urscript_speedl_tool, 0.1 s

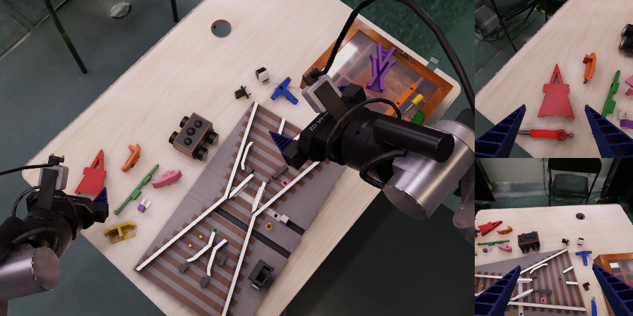R 96 783 360, -57 58 58, 70 -3 72, 103. L -307 971 284, 12 66 74, 99 0 -16, 83. Camera 1024, 0 94 34, 100 0 0

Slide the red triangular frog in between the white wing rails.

speedl(in_tool([0.000, 0.000, 0.000, 0.00, 0.00, 0.00]), a=5) # right
rq_move(0) # right
speedl(in_tool([-0.003, 0.003, 0.005, 0.00, 0.00, 0.00]), a=5) # left
rq_move(53) # left
